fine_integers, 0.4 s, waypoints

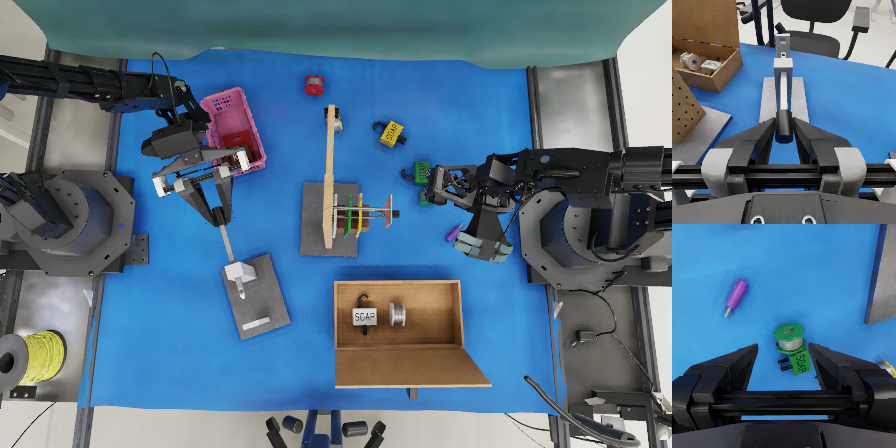R 51 -217 64, 3 28 -96, 14 95 28, 56. L 2 180 113, -88 -32 -34, -34 94 0, 18. Camera -132 -15 771, 19 0 -98, 2 -100 1
5114,-21674,6350,2224,30946,4437,5591,198,18006,11309,3313,-18998,2314,1767

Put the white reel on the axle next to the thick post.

765,-20836,5372,9261,30568,3058,5598,185,18013,11330,3295,-18980,2307,1430
